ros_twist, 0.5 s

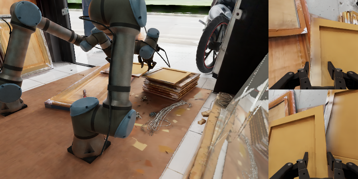R 677 -262 187, 39 33 -86, 7 -94 -34, 50. L 657 -36 183, 43 -28 -86, 4 -94 34, 50. Camera -442 -845 575, 78 47 -41, 52 -85 0

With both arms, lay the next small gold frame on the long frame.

right_twist: {linear: {x: -0.019, y: 0.055, z: -0.003}, angular: {x: 0.00, y: 0.01, z: 0.06}}
right_gripper: {position: 0.050}
left_twist: {linear: {x: -0.030, y: 0.054, z: -0.003}, angular: {x: 0.01, y: 0.01, z: 0.04}}
left_gripper: {position: 0.050}
